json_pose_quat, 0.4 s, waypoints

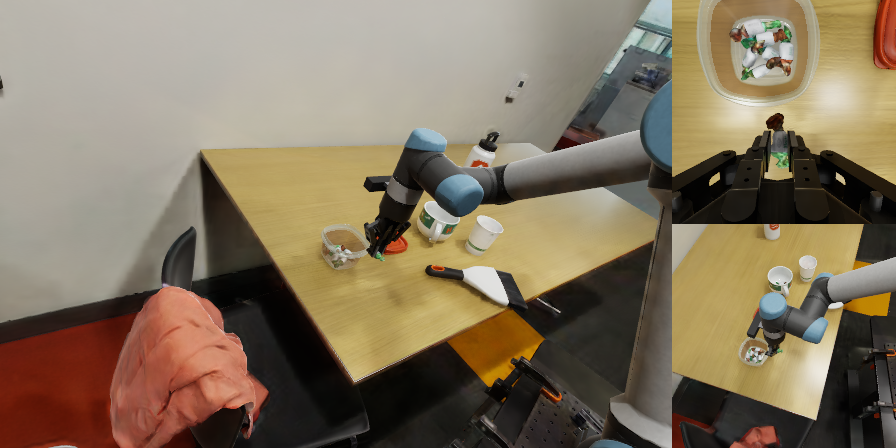R 597 -85 113, 0 0 -100, -27 -96 0, 15. Camera 296 644 661, 42 -71 -56, -71 -64 29
{"arm": {"position": [0.597, -0.085, 0.113], "rotation": [0.002, -0.990, 0.138, 0.000], "gripper": 0.015}}

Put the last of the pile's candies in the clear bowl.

{"arm": {"position": [0.668, -0.085, 0.164], "rotation": [0.002, -0.990, 0.138, 0.001], "gripper": 0.000}}
